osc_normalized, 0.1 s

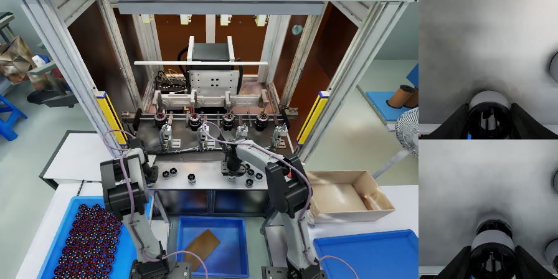R 393 -22 52, 14 -1 -99, 5 -100 1, 34. L 352 349 28, 14 2 -99, 5 -100 -2, 34. Camera -103 60 876, 64 3 -77, 5 -100 0

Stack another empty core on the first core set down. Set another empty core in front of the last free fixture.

[0.001, 0.000, -0.003, 0.000, 0.000, 0.000, 0.47, 0.002, 0.000, -0.003, 0.002, 0.000, 0.007, 0.47]
